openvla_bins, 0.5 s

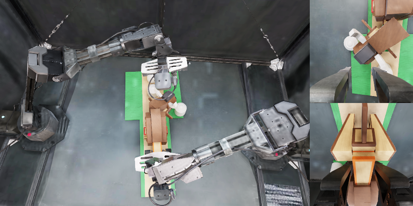R 9 181 755, -3 3 100, -100 5 -3, 31. L 48 -69 767, 18 57 80, -98 12 13, 30. Camera 867, 1 -44 -90

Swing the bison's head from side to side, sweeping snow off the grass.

127 111 136 128 128 128 0 153 115 129 125 138 124 0
